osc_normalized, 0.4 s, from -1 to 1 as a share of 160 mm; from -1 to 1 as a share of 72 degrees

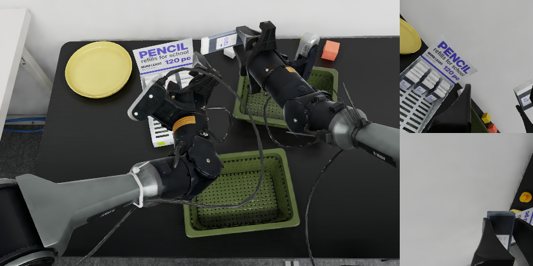R 448 -70 288, 89 39 -24, -30 11 -95, 31. L 377 38 286, 96 6 -26, 24 -63 74, 75. Camera -3 0 847, 42 2 -91, -2 -100 -4

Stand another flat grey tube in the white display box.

[0.045, 0.067, -0.032, 0.054, -0.021, -0.018, 0.58, 0.238, -0.105, 0.154, -0.183, -0.025, 0.037, -0.51]
